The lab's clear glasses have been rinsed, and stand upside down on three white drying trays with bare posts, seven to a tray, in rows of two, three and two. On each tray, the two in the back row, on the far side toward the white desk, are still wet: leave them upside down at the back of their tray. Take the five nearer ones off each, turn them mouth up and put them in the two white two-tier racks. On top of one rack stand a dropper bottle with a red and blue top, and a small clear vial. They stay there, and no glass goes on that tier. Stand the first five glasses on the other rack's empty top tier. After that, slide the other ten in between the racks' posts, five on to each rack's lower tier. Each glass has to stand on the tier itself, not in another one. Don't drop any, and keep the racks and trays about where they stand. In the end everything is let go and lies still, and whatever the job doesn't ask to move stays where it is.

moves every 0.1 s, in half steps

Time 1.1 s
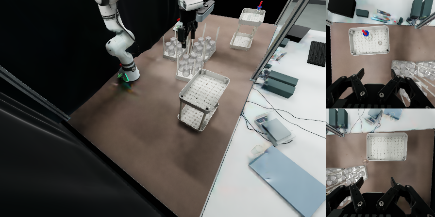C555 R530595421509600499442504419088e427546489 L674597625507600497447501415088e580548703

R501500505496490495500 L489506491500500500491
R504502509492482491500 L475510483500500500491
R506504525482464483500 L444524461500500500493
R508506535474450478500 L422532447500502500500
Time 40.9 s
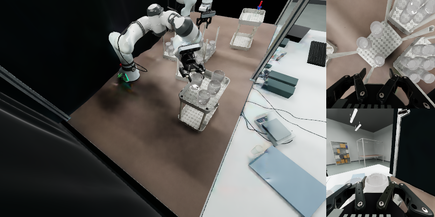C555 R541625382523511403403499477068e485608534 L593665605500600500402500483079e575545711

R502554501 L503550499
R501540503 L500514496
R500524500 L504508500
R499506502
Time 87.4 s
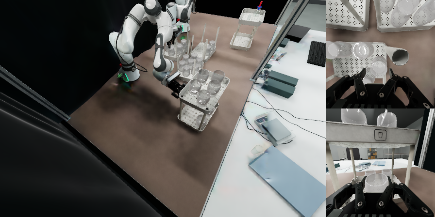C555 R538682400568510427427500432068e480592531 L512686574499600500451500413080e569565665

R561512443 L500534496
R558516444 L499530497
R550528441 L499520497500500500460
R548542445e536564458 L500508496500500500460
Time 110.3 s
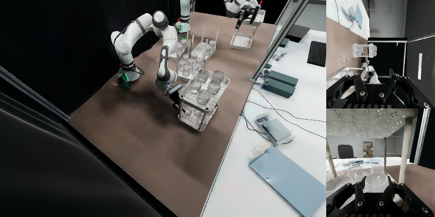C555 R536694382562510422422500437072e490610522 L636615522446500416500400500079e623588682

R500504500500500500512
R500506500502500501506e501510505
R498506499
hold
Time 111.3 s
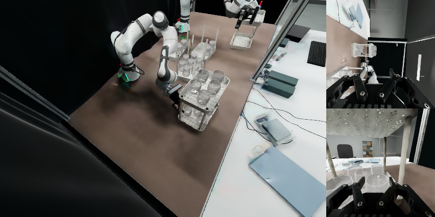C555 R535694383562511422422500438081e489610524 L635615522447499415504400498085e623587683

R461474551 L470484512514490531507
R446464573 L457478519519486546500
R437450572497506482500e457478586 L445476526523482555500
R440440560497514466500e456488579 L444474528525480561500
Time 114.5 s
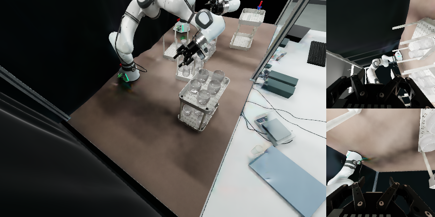C555 R516640448424563482533514407081e473577525 L589623607404497472504597475088e626580735

R559500597487546446500e471478522
R559502597487546446500
R556502595489546447500
R554500590490546446500
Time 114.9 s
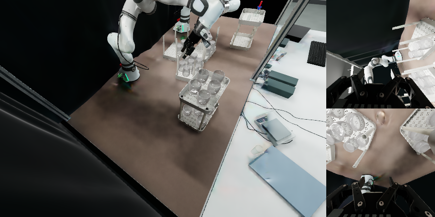C555 R529639466450587496500496400081e464571531 L589623608404497472504597475088e626580735

R555500585490546446500
R553500589493546445500
R546508580494540450500
R543514569493536452500
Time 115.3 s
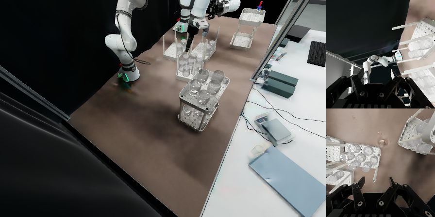C555 R540639483486599501467496406081e449567543 L589623608404497473504597475088e626580735

R530542548494526466500
R518562533497516477500
R507562511501508491500
R506544501e502502501
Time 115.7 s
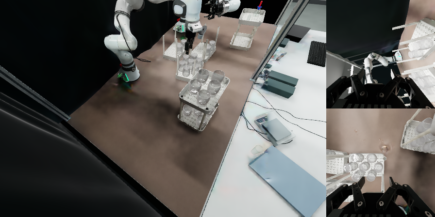C555 R543649488500600499456499410081e443572553 L589623608404497473504597475088e626580735

R502518504e500494493
R502506504
hold
R500500504
R498502503
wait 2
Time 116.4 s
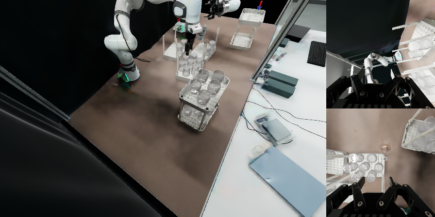C555 R544650488500600500457500410081e443571552 L589623608404497473504597475088e626580735

hold
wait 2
R499512502
R498526503
R496558507
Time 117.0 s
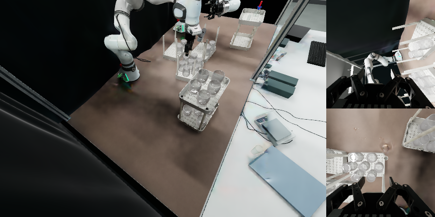C555 R543654489499600500457500410081e444572552 L589623608404497473504597475088e626580735

R495580509
R494600506
R499602502
R504596498
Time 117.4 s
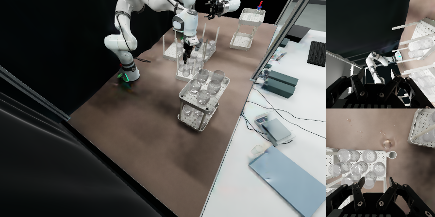C555 R541674491499600500457500410081e446575555 L589623608404497473504597475088e626580735

R505590496
R506570497e525514496
R504554498e519510495
R504534498
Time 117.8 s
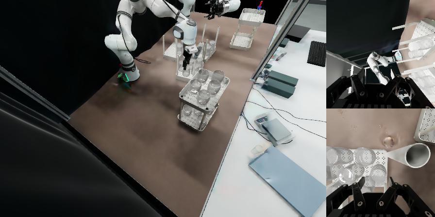C555 R542687490499600500457499410081e450579555 L589623608404497473504597475088e626580735

R503528499
R504516498500500500460
R504506498500500500460
R504498498500500500460
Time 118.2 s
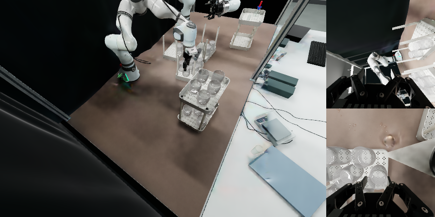C555 R542690490499600500457500410064e451579554 L589623608404497473504597475088e626580735

R501500498500500500460
R501486498500500500460
R501470498500500500460
R501428498500500500460
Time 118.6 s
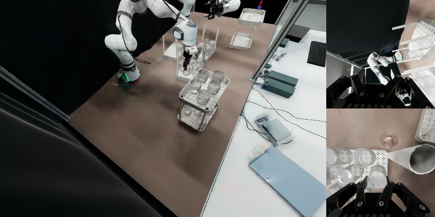C555 R542686490499600500457500410059e450578554 L589623608404497473504597475088e626580735

R499398502
R499368502
R497360501
R501356505502500501490
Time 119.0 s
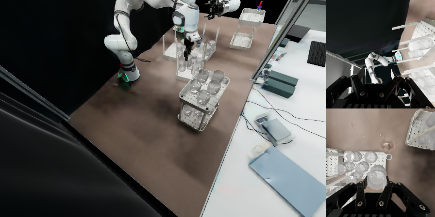C555 R542660490500600500457500410059e443571552 L589623608404497473504597475088e626580735

R504358514504500500490
R512366535513496498490
R520374553520492498490e479450448
R533398582532488498490e489444431
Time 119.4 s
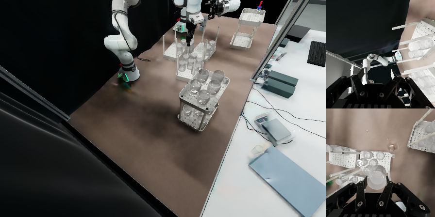C555 R546634499502599512462512408059e439563545 L589623608404497473504597475088e626580735

R540414598537486496490
R550448617545482494490
R555468625550480494490
R559484629554480495490
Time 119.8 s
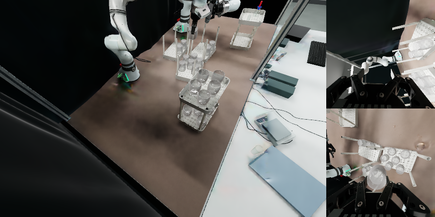C555 R555623524501590544475543413059e442556531 L589623608404497473504597475088e626580735

R559484625555480493490
R559486629553478492490
R558490631552478494490
R561488630552480494490
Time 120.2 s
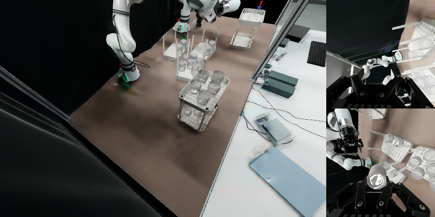C555 R566621551496566575490575434059e454560525 L589623608404497473504597475088e626580735

R560484628555480493490
R559484629552478494490
R557484628551478492490
R546492615540484495490
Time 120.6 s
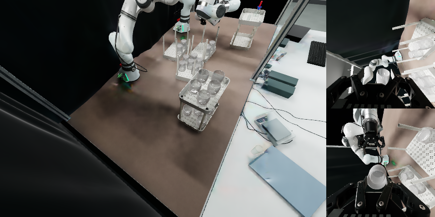C555 R577619578486535593502594465059e470574526 L589623608404497473504597475088e626580735

R530496603529490498490
R510496571513496498490
R504496544
R502498513
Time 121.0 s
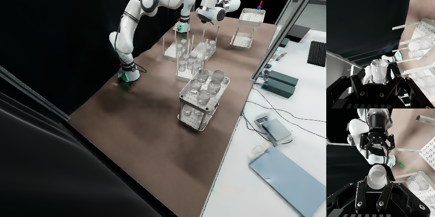C555 R579619591483527595505596474059e474580528 L589623608404497473504597475088e626580735

hold
hold
hold
hold
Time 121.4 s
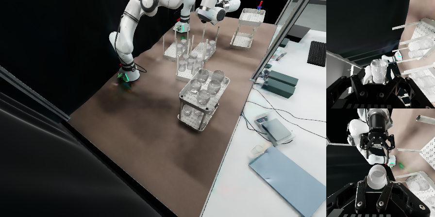C555 R579619591483527595505596474059e474580528 L589623608404497473504597475088e626580735

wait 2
L484500495
L468500491
L439500481
L425500475
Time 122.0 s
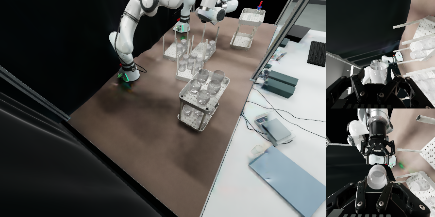C555 R579619591483526595504596474059e474580528 L581623605404497473504597475088e626579734

L434500478
L455500485
L484500495498498499460
L495502501498498499460
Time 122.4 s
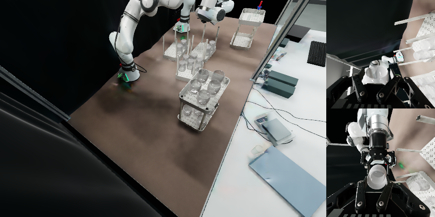C555 R579619591483526595504596474059e474580528 L573623602404497473504597474080e626578732

L499500502500500500460
L499498502500500500460
L500500500500500500460
L499500502500500500460
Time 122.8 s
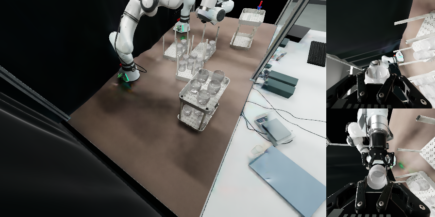C555 R579619591483526595504596474059e474580528 L573623602404497473504597474069e626578732

R501500498502498501520 L499500502500500500460e493490496
R499498497502498501520 Le493490496
R502496485500500500520 L509502508
R503498474498500499514 L520502517
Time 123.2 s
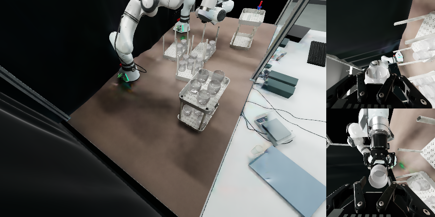C555 R579618590484525595504597475077e474580527 L573623603404498472505597475069e624577733

R502502445487504502500 L552508526500486507490
R497506422477508503500 L574512532502474513490
R487516411458516505500 L589520526500454523490
R476528419442522508500 L590524513502442529490
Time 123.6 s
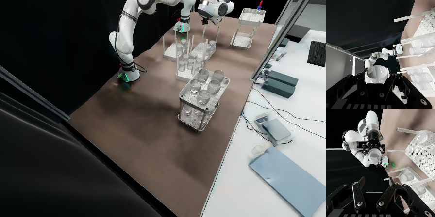C555 R579619573490545589498589455080e470574526 L590627608414488450499597477069e622579745

R470542432433524507500 L590532504506438534490e476516576
R471542435435526508500 L591532507509442536490e474514564
R472544426437526509500 L602536508510444538490
R473542424435524508500 L602542511512446539490
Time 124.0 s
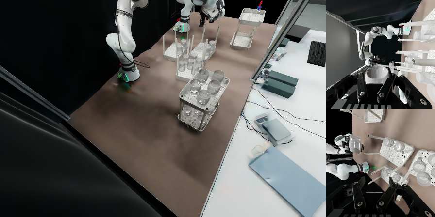C555 R574626559500580560481559422080e457566534 L611635610448474418482597481069e618583759

R473548424435524508500 L606548518509448544490
R474556425435526508500 L610552522510452547490
R474582425439524509500e475542578 L609558527506454550490e500546535
R475596428442522508500e483556580 L608562528503454550490
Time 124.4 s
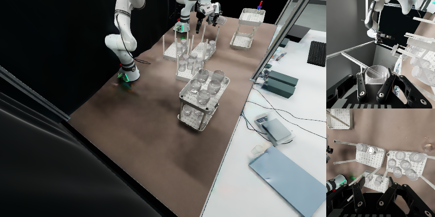C555 R568639544501598520463519409080e450570546 L634647615491469405455586476069e616593769

R482610443455516506500 L606566532500454551490
R488610461468510502500 L604568535499454553490
R494600475486504501500 L603570542498454552490
R497594485493502500500 L598570546497454549490e498550520
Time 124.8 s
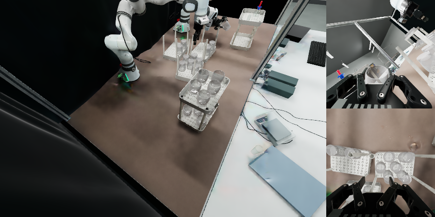C555 R566661537500600501456501410080e449580557 L655662624534474410436564458069e616606775

R500566496 L593570547498456552490e496536514
R503544495 L591570551498458555490
R504516498 L578562548498468559490
R500504496 L570560550496476562490
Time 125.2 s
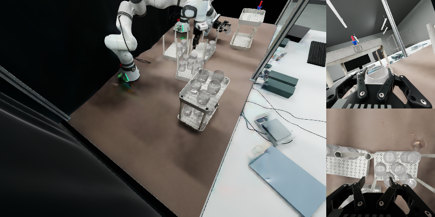C555 R566668537500600501456500410080e450583558 L673678634564494423429534438069e615611778

R500502496 L554542543491490559490
L543528534484498555490
L525514521485502538490
L517508515490500524490
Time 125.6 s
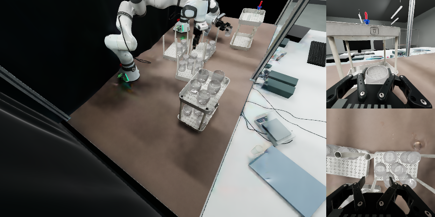C555 R566668537500600501456500410080e450583558 L680684641565510425424503435069e612610780

L504502500494500510490
L503498499
L501496498
L499496497
L501496498
L501496498
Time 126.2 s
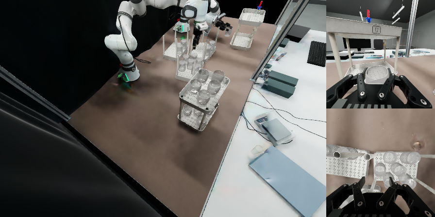C555 R566669537500600500456500410080e450583558 L681684641565511425424500435069e612611780

hold
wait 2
R499514497 L509498489
R498528496 L517498480
R497562494 L538500455
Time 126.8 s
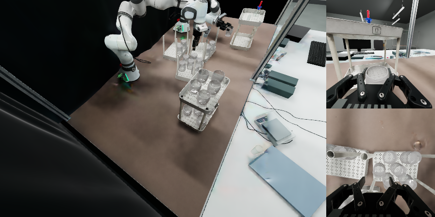C555 R565673536499600500456499410080e450584559 L683683639565510425424500435069e614611778

R499582495 L551502437
R500578496 L559500426
R502558501 L559502426
R502534504 L560502433
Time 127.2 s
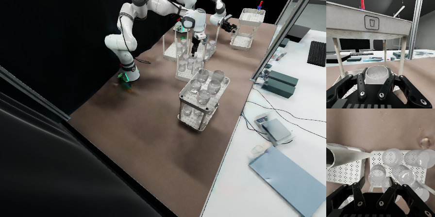C555 R565687535499600499456499410080e452589561 L695683625565510425424500435069e626613766

R502528501 L558504436
R503518499501500498460 L553512436
R503506502501500498460 L552518438
R502498504502500501460 L551526440
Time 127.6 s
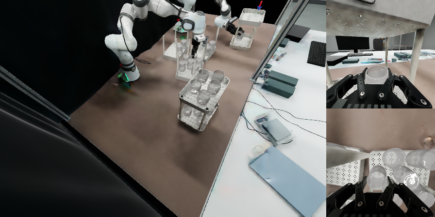C555 R565690535500600499456499410063e453591561 L706685612565510425424500435069e634617753

R501498503502500501460 L550526441
R501484503502500501460 L550524441
R501468503500500500460 L551524440e526510423
R499424502500500500460 L547524444e522506423
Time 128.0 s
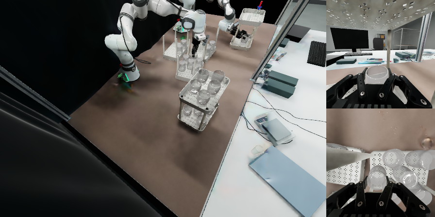C555 R566686535500600499457500410059e452589561 L715690601565510425425500434069e639622740

R497394501 L543520446
R496366502 L526520467
R497360501 L516524488
R500358504503500502490 L502516501
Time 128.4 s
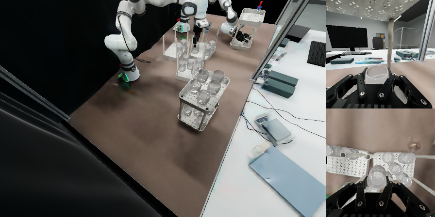C555 R566660536501600500457501410059e448579556 L720695595565511425424500435069e641624731

R501358510506498501490 Le502484489
R507362527522492499490 L501494498500502500514e501474487
R513368545534488497490 L500498496500502500513
R521394568551480495490 L492496507500500500513
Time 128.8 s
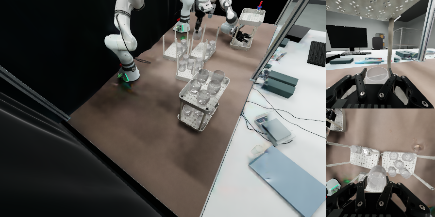C555 R567632543502598519464519409059e448569546 L720695595565511424424500435078e641622731

R526418578560474493490 L482496522500500500507
R530452587568474491490 L458490552
R532468584568474491490 L443484571
R530478584570472492490 L427482585
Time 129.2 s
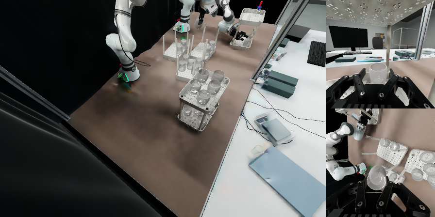C555 R573622561500578563483562423059e455565534 L712693605564511424424499435082e638618741

R530480584568472491490 L425482588
R530480587568472491490 L424482587e459454583
R532480588568472491490 L425482586e455452578
R526486591558476492490 L424482583
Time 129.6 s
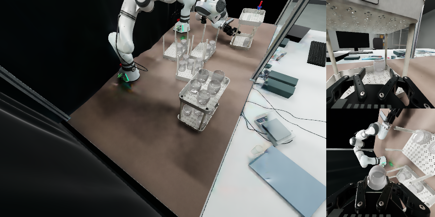C555 R578619578488540591500591459059e469573527 L697690622564511424424500435082e630611759

R519492590547482495490 L425482581499502497500
R504494572523490497490 L421470560497510485500
R498494547508496498490 L419460540496516475500
R499490513 L410444508491526460500
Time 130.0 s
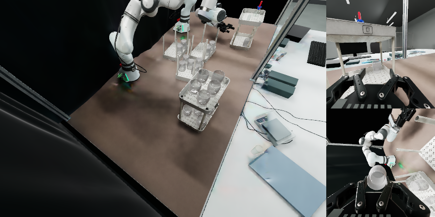C555 R579620591483527595505596474059e475581528 L680682633558500419419510442082e620606772

R498490503 L405434489490534450500
R501496498 L400432481488540445500
R499494497 L402434482488540445500
R500492500 L398430480485540447500
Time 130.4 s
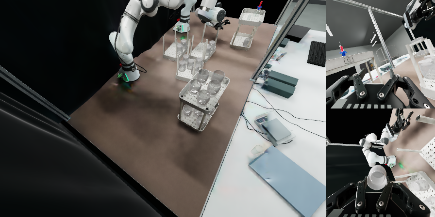C555 R579619591483526595505596474059e474580528 L660667628529474408417541462082e616605775

R500494500 L396430479484540449500
L394432475484542449500e516464468
L395432474485544447500e522456458
L394432471485546447500
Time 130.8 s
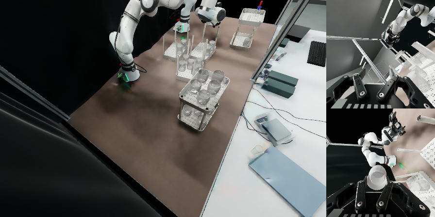C555 R579619591483526595505597474059e474580528 L637651623486458410430568479082e619600770

L397432470484546449500
L396434472482546452507
L394434468484546451507
L394436464485544450505e520444426
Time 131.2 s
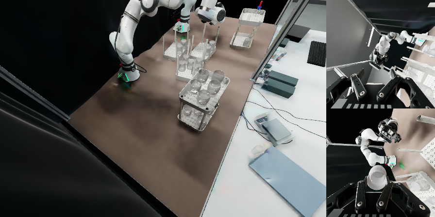C555 R579619591483526595505597474059e474580528 L614636617443460428454588488088e623593759

L395436462484544449500e513438418
L404444462481542449500
L411452462478542450500
L434468473479538453500
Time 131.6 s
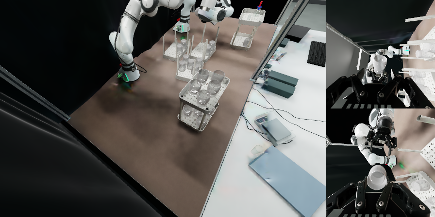C555 R579619591483526595505597474059e474580528 L594624609413479456485597482088e626584744

L451480481480536451500
L479492492486524464500e494466448
L490498497494516478500e492472463
L498504503498506492500
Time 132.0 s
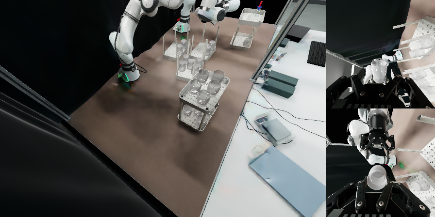C555 R579619591483526595505597474059e474580528 L589622607404496472504597474088e626578735

L501504503
hold
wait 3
L485502494
L469500489
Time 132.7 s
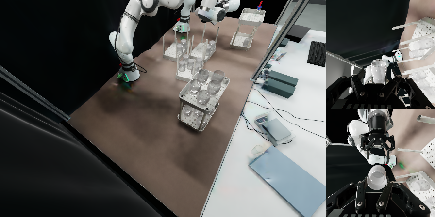C555 R579619591483526595505597474059e474580528 L587622607404497473504596474088e625578734

L440500479
L425498475
L434500478
L455500483
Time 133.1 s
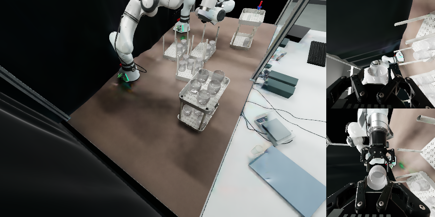C555 R579619591483526595505597474059e474580528 L574622603404497473504596474088e624576732

L485500494501500498460e492486491
L495500497501500498460e492488493
L501500498500500500460
L499498497501500503460
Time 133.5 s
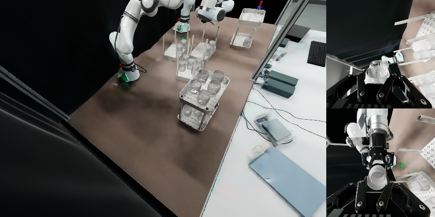C555 R579619591483526595504597475059e474580528 L572622603404497473505597474068e624575731

L498500499502500501460
L498498499500500500460
R501500498500500500520 L498498499500500500460
R499500497500500500520
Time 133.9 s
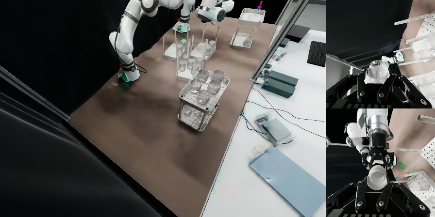C555 R579618591483526595504597475062e475580528 L572622603404497473504597474068e624575731

R502496485500500500520 L509500508
R503494471500500500514 L522504518500498500490
R498496436489504503500 L556512531503488506490
R492500410479506504500 L579520539505478512490
